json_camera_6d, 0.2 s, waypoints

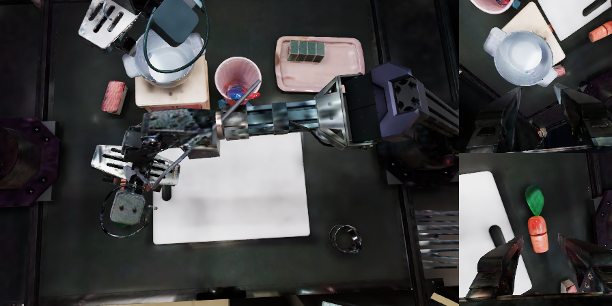R -204 64 608, -42 45 79, -91 -25 -34, 53. L -150 -194 494, -1 18 98, -50 85 -16, 47. Camera 699, 1 -17 -99
{"right": {"position": [-0.204, 0.064, 0.608], "rotation": [-0.044, 0.861, -0.507, -0.907, -0.247, -0.340], "gripper": 0.053}, "left": {"position": [-0.150, -0.194, 0.494], "rotation": [0.864, 0.497, -0.080, -0.504, 0.849, -0.160], "gripper": 0.047}}

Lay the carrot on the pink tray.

{"right": {"position": [-0.222, 0.075, 0.662], "rotation": [-0.056, 0.864, -0.500, -0.915, -0.244, -0.320], "gripper": 0.054}, "left": {"position": [-0.149, -0.193, 0.494], "rotation": [0.861, 0.503, -0.080, -0.509, 0.846, -0.159], "gripper": 0.048}}
